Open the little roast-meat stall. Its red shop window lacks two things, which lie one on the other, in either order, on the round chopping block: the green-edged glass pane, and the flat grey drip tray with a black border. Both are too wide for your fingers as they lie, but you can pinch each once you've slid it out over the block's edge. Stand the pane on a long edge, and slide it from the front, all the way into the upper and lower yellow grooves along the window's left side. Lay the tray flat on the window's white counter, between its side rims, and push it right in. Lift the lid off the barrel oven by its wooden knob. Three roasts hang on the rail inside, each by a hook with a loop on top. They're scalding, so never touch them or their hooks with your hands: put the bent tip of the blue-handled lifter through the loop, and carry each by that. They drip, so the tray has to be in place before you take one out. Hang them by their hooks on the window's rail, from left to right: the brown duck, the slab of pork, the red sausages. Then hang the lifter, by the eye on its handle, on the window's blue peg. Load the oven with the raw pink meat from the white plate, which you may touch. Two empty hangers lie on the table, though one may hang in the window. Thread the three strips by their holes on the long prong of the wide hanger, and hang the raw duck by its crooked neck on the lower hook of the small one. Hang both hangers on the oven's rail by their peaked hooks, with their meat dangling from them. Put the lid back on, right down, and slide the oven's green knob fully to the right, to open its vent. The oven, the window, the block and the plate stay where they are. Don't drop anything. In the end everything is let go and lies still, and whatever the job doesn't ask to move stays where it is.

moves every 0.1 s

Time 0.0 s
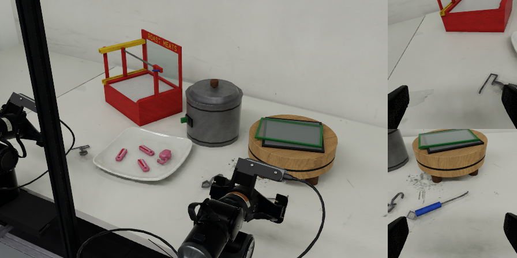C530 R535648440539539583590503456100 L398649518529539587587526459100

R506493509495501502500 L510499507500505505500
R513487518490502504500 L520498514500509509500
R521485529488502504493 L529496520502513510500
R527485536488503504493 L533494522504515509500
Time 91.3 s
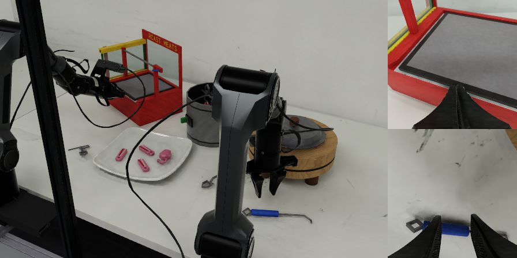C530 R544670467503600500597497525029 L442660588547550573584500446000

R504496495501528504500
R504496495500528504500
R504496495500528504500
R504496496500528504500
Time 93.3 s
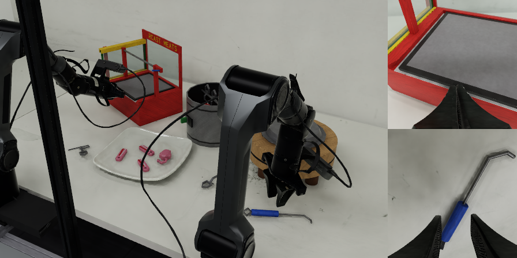C530 R550669459490600501539505408029 L442660588547550573584500446000

R503497495499527504500
R503497495499528505500
R502497494498528505500
R501497494498528505500
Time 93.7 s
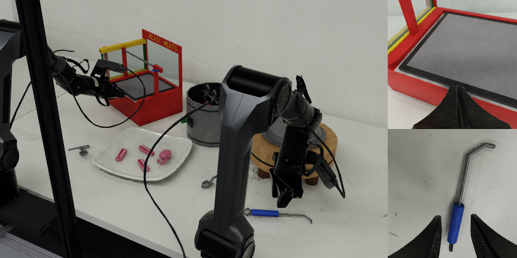C530 R551669458488599503513505401029 L442660588547550573584500446000

R500497495499519503500
R499497497499511503500
R499497498500506502500
R499497498500504501500
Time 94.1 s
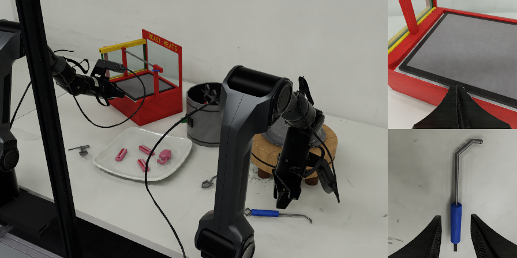C530 R551669457487599504502504400029 L442660588547550573584500446000

R499497498500503501500
R499497499500503501500
R499497499
R499498499
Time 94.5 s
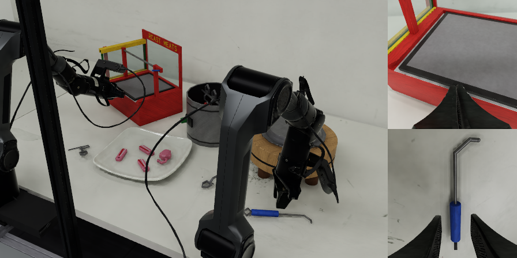C530 R551669457486599504500504400029 L442660588547550573584500446000

hold
hold
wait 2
R499508501 L491494490501501501500
R497516502 L482488480501502502500
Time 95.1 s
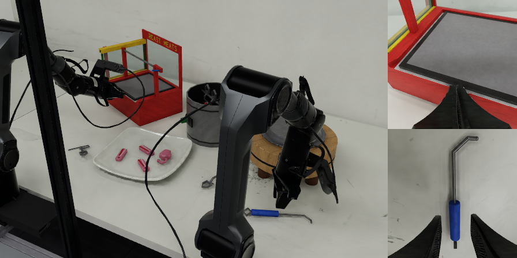C530 R551669456486599504499503400029 L441659586547550572584501445000

R498516502 L484488482501502502500
R499518503 L498487479505507504500
R499518504 L513489474508511507500
R498518504 L522489469510515510500
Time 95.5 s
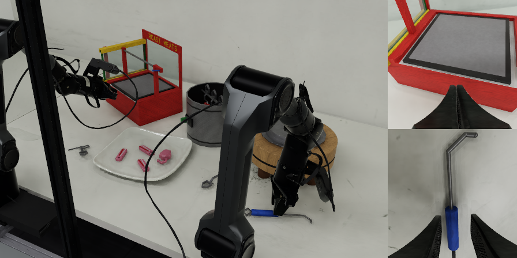C530 R550674456485599503498503400029 L440655578550550571578508438000

R498518504 L528488467512518512500
R499514504 L528488466512517512500
R499512504 L527490466512517512500
R499508503 L525491466512517512500
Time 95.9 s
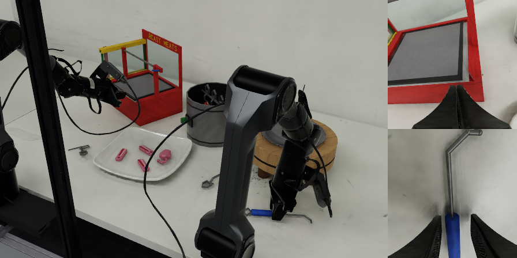C530 R550677456485599503497503400029 L449652566558548566561527426000

R500506503 L523491466512517512500
R500504503501498499491 L522492465512517511500
R500504503501497499491 L521493465512516511500
R500504503501497499495 L518495464512516511500
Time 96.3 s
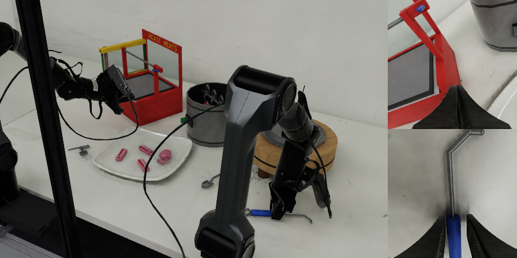C530 R550678456486599504497503400021 L457648554566546559541545420000

R500504502 L517495464513516511500
R500503502500498499479 L515496464513516511500
R500502501500499500479 L514497463513516511500
R500501501500500500487 L512498463513516511500
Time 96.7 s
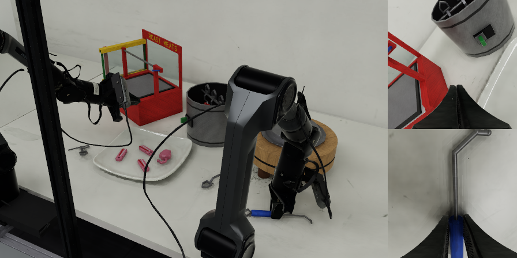C530 R550678457486599504499504400014 L462646543572544554522559422000

R499501501500500500487 L511499463513516511500
R500490501500499500487 L510499464514516510500
R500478501 L508499464514516509500
R492472509502496501490 L507499464514516509500
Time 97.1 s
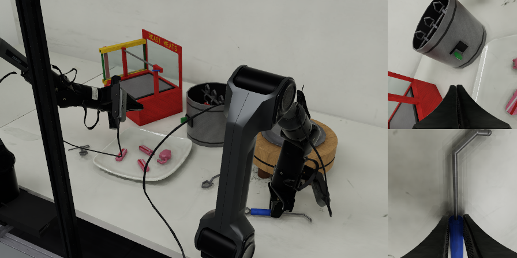C530 R549677457486599504499504400014 L466644531577544546500572431000

R485468518505493502490 L506498464514516508500
R477473525507490503490 L504499467513514508500
R472477529508488504490 L502500470512513507500
R473480527507488504490 L501501475510510506500
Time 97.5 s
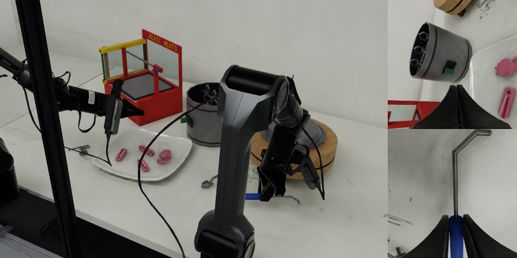C530 R542670465482598508511510401014 L468643518582543537481583447000

R471481527508488504490 L500501476510510505500
R469481526508488504490 L500502476510510505500
R469481525508488504490 L499502477509510505500
R467480524508488504490 L499502477509510505514
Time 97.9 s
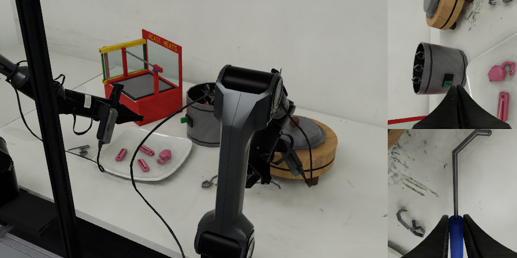C530 R532667473477596513524518405014 L468642510585542532472587460002

R466480523509488504490 L498502477510510505505
R465480522509488504490 L498503477510510505500
R464480521509488504490 L497503478510510505500
R462479520509488504490 L497503478510510504508
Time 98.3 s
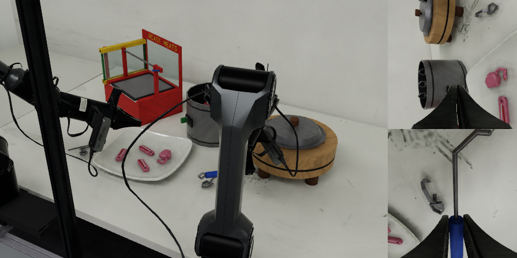C530 R520664479470594516536527410014 L468642502587541526465590476002

R463479519509489504490 L496504478510510504508
R461479517509489504490 L496504478510511504511
R460479515510489504490 L495504478511511504508
R461479514510489504490 L495504478511511504500
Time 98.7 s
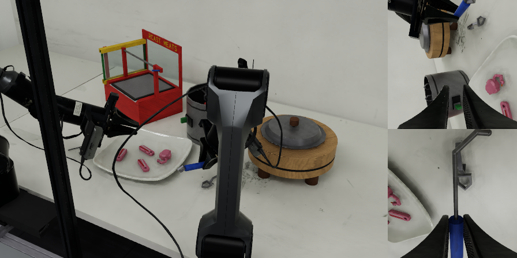C530 R508661483464592517545533417014 L467642495589540520461591489014

R460479513510489504490 L494505477512511504508
R460479512510489504490 L494505478511510503508
R460479511510490504490 L494505479510510503500
R462479510510490504490 L495505481509509503507
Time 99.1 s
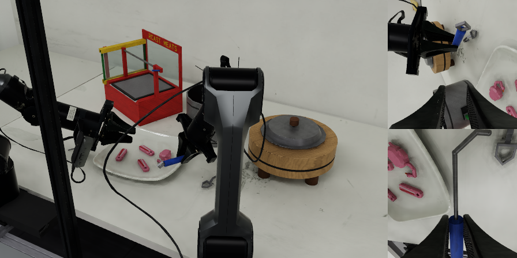C530 R493657485457588518554542427014 L465642487591540512459591510023

R465480509509491503490 L496504483508508503507
R470481508509493503490 L497505486507507503500
R475483507508494503490 L498505489506505503500
R481484507507496503490 L498505492504504503500
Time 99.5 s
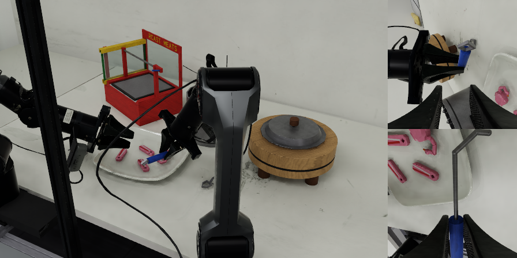C530 R483655486453586519559547434014 L464642482591540508459589521028

R489486507505498502490 L502506495503503502500
R495487507504499501490 L506507497
R499488506504500501490 L508508497
R500490506503500501490 L510507497501501501500
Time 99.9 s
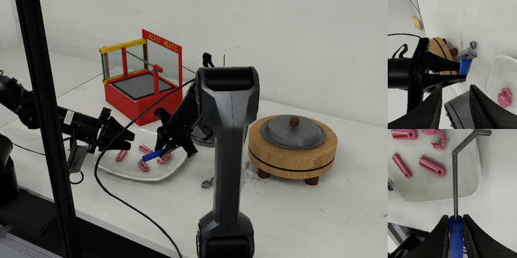C530 R481654486452585520560549436014 L465643481591540507460588524028

R501491505503500500490 L511506498
R501491505503500500490 L512504498501501500500
R501492504 L512502499
R501494502 L509500500
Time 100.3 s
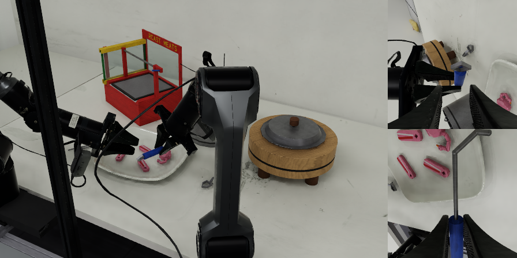C530 R481653488452585521560550437014 L467646480591541506459587526028

R501496501 L507500500
L505500500
L505500500
L504500500
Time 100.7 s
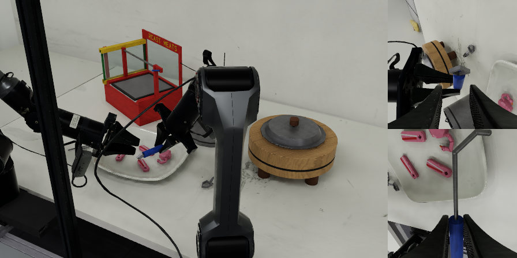C530 R481652488451585522560551438014 L468646480591541506459587527028

L504500501
L503500501
L502500500
hold
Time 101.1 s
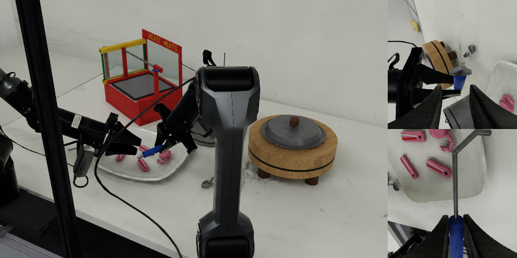C530 R481652488452585522560550438014 L469646480591541506459587526028

hold
hold
hold
L503503504502500501506
L506506507504501502506
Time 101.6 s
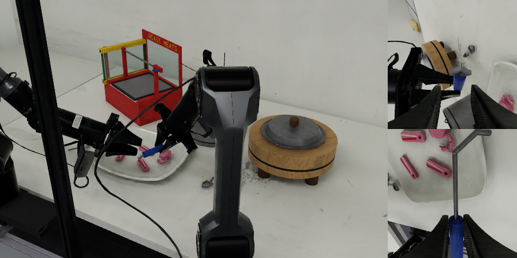C530 R481652488452585522560550438014 L469646480591542506458587526032

L511508507503501502500
L513508504
L512507502
L511505502
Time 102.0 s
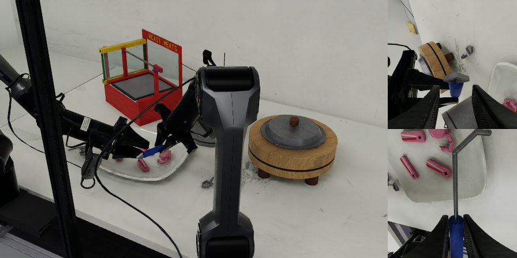C530 R481652488452585522560550438014 L473649481590543506457586528034

L509504502
L509503502
L508503502
L508503502500499500494
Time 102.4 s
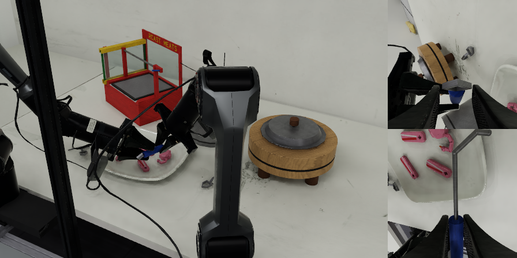C530 R481652488452585522560550438014 L476651481590543506457586529033

L507503502500499500494
L505502501
L502501501
hold
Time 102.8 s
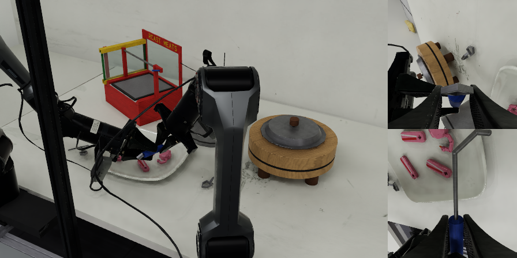C530 R481652488452585522560550438014 L478651482590543507457586528029

L500500500500500500492
L500500500500500500492
hold
hold
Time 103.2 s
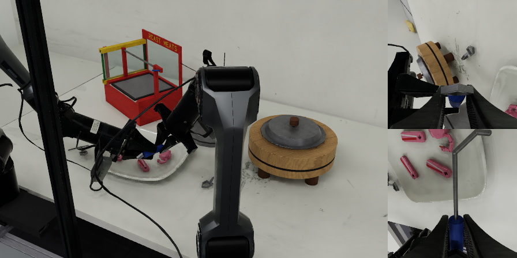C530 R481652488452585522560550438014 L478651482590543507457586528021

hold
hold
L500500500500500500479
L500500500500500500479
L500500500500500500486
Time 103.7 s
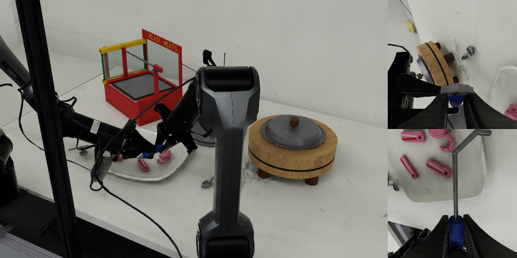C530 R481652488452585522560550438014 L478651482590543507457586528014

L500500500500500500487
L500500500500500500487
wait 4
R500500500500500500520
R500500500500500500520
R508488496500501500516
R516476492
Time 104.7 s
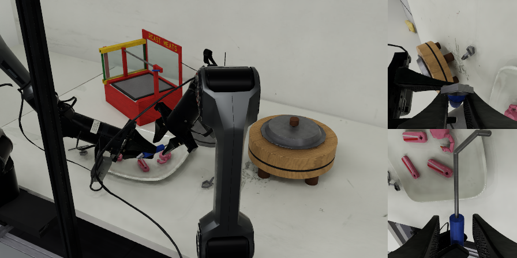C530 R482650488452584523559551438033 L478651482590543507457586528014

R516477493
R522481495501497495500
R528484498502494490500
R536485501505491485500
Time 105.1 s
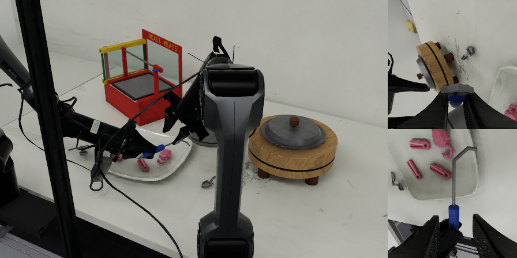C530 R488643487454586524562550439033 L478651482590543507457586528014

R540487503507488482500
R542489503508487480500 L502495507494495499490
R543490503507486480500 L503491515488490498490
R544489501507487479500 L504488520483486497490
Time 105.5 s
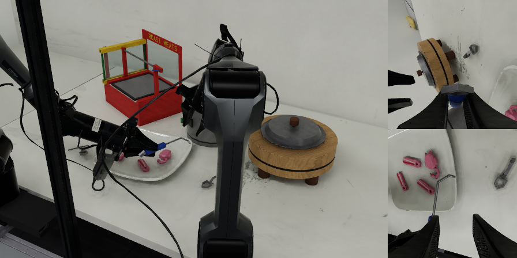C530 R502638489471592527580539454033 L479650483590542508457588521014

R544489500508487479500 L503488522481484496490
R544489499508487479500 L503486522481483496490
R544490498508487479500 L503485522481483495490
R544489498508487479500 L503485522481484495490
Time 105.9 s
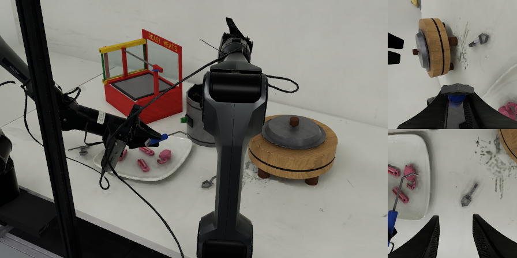C530 R516634488487594532592523469033 L481646490590541516459591496014

R543488497509486479500 L503485522481484494490
R543488497509486479500 L502485522480484494490
R543490495509487479500 L501485522480484494490
R529496496505491485500 L501485523480484494490
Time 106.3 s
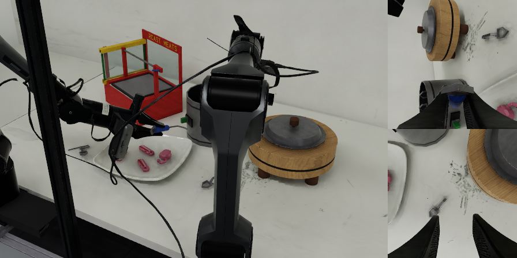C530 R529629487502591541599505484033 L483642497589539523468590471014

R516500498502495492500 L501485523481484494490
R506503500500498497500 L500484523481484494490
R503504500 L499484522480485494490
R502504500 L499484522480485494490
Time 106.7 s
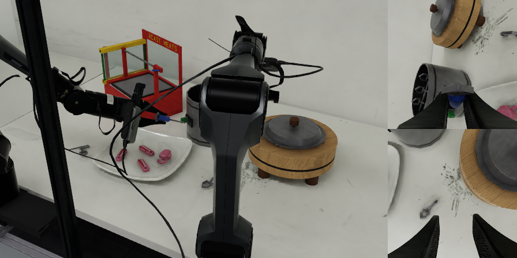C530 R531628487505591542599501486033 L484638503587539530478585452014

R502504500 L499485522480485494490
R502504500 L498485522480485494490
R501503500 L498484522480486493490
L498484522480486493490
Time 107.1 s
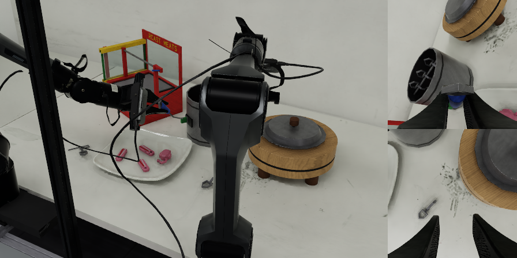C530 R532629487505591542599501487033 L485634512583541537494573431014

L497485522480487493490
L497485522479487493490
L497486521479487493490
L496486521479488493490
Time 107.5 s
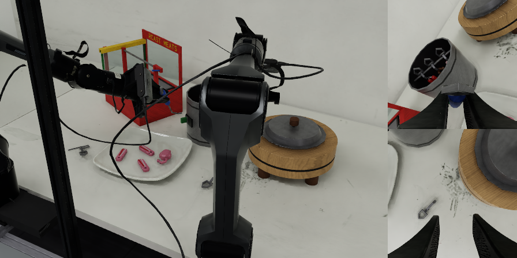C530 R532629487505591542599501487033 L485630519581543540511557418014

L496486521480488493490
L496487521480489493490
L496488520480490493490
L496489520479490493490
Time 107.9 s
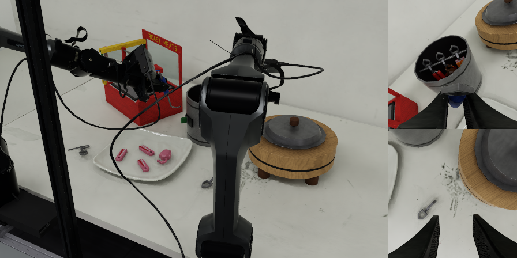C530 R532629487505591542599501487033 L484624527579545542526538411015

L496491520479491493490
L496492518480492493490
L496493515483494493490
L497494512486496494490
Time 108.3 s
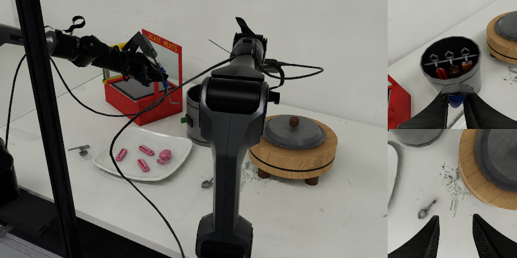C530 R532629487505591542599501487033 L483621534578547541538518409015

L498496506491498497490
L499497504492499497490
L499498504492499497490
L499497506492499497490
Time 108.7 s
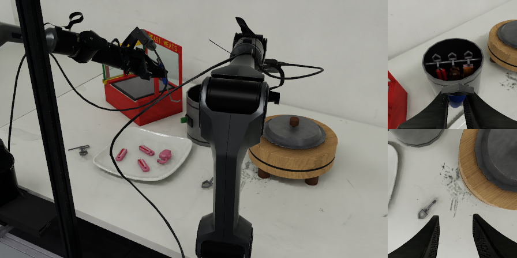C530 R532629487505591542599501487033 L482620536579547540541509409015

L499496506492499497490
L499496505492499497490
L499497503493499497490
L499499501495500498490
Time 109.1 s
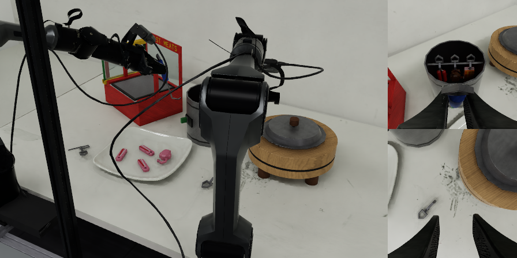C530 R532629487505591542599501487033 L482619539579547539543502410015

L500500499496500499490
hold
L500500498
L500500498
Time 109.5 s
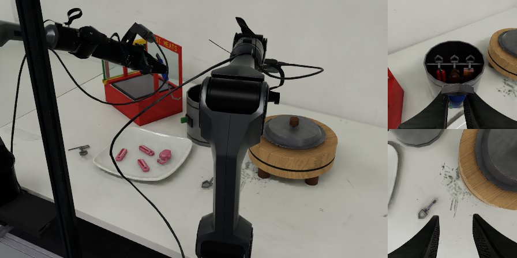C530 R532629487505591542599501487033 L482619539579547538544500410015

hold
hold
hold
hold
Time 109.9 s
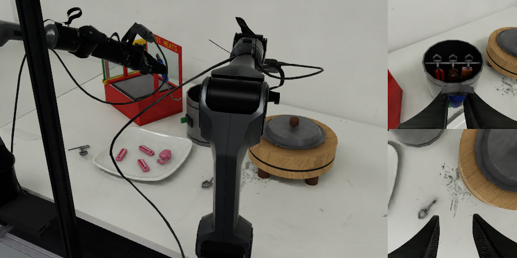C530 R532629487505591542599501487033 L482619539580548538543499410015

hold
L501496500505496498490
L502493501509492497490
L502491502512489494490
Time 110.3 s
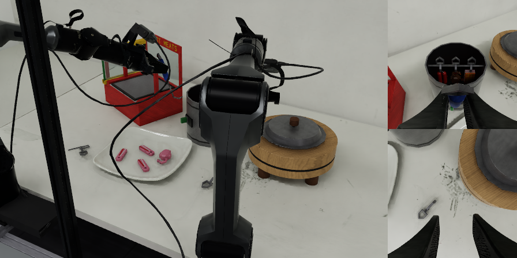C530 R532629487505591542599501487033 L483618539578545543547502412015

L501490502513489492490
L500491503514491491490
L501492503514494489490
L503494501514497487490
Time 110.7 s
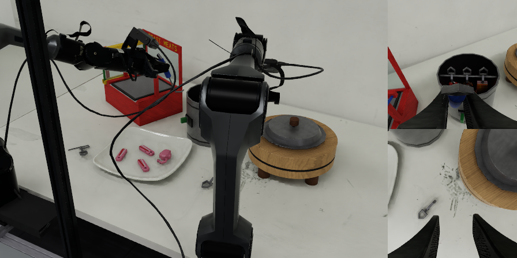C530 R532629487505591542599501487033 L483617540577532556556510418015

L505498499512500486490
L505504499509502486490
L504506500508504486490
L504507499506507486490
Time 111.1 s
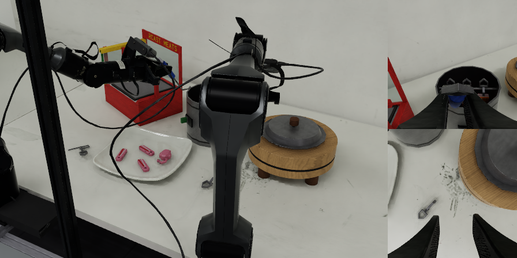C530 R532629487505591542599501487033 L485619541581516556555510417015

L502506499504507487490
L502505497503508488490
L502505496501508489490
L501505497500509490490
